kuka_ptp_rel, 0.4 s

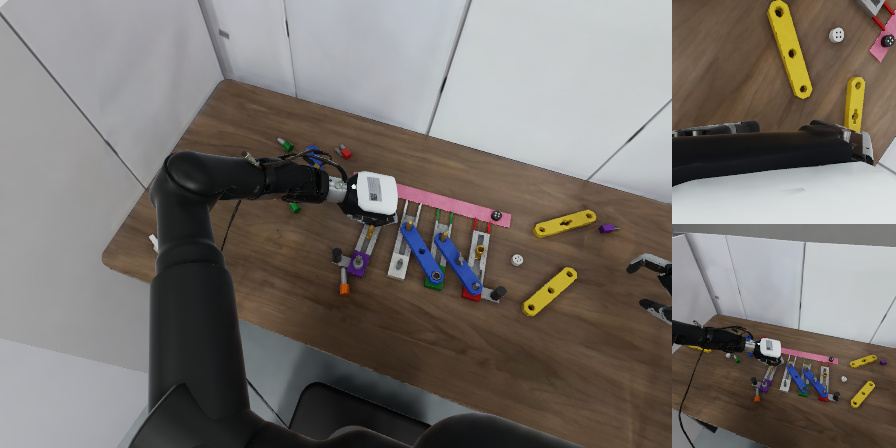R joints -67 -82 118 -11 -1 7 -43, 419 -349 136, 15 32 -94, 79 53 31, 46, tips -48 125 171, -44 187 168, -39 122 101, -55 121 97, -76 122 92. L joints -67 45 -107 21 26 -14 22, 456 140 21, 0 -1 -100, 16 -99 1, 0, tips 25 150 167, 24 163 169, 27 120 107, 46 120 106, 67 124 106. Camera 56 99 807, 42 13 -90, 31 -95 0

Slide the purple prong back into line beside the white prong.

R: GRIP(45.3)
L: PTP_REL {A1 -2.95, A2 -3.84, A3 -4.38, A4 11.32, A5 4.87, A6 -13.01, A7 9.88}
L: GRIP(49.7)
L: SET_thumb({thumb_x 4.2, thumb_y -16.6, thumb_z 8.2})
L: SET_index({index_x 3.4, index_y 17.0, index_z 6.1})
